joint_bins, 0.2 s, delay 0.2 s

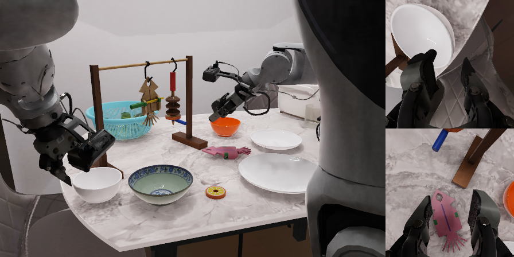R joints -52 -45 32 -111 -51 25 46, 469 -109 131, 68 29 -67, 50 -85 14, 51. L joints 23 -28 -9 -78 155 -21 54, 439 348 93, 11 -33 -94, -32 88 -35, 29. Camera -193 560 407, 71 -63 -32, -66 -75 0

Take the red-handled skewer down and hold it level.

120 117 127 130 114 149 108 107 128 128 128 128 128 128 128 63
